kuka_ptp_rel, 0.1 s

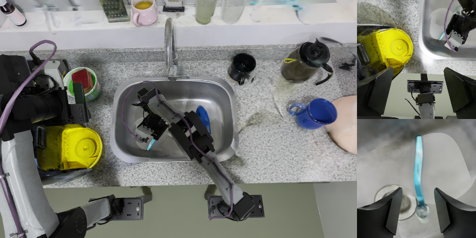R joints 39 154 122 -71 -27 -115, 328 95 85, -44 24 -87, 50 87 -1, 55. L joints 12 86 111 -87 5 9, 276 283 474, 48 2 -88, 3 -100 0, 87. Camera 78 -20 1001, 32 0 -95, -2 -100 -1

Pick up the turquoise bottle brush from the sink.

R: PTP_REL {A1 0.37, A2 0.54, A3 -1.34, A4 2.16, A5 -0.17, A6 0.63}
R: GRIP(54.4)
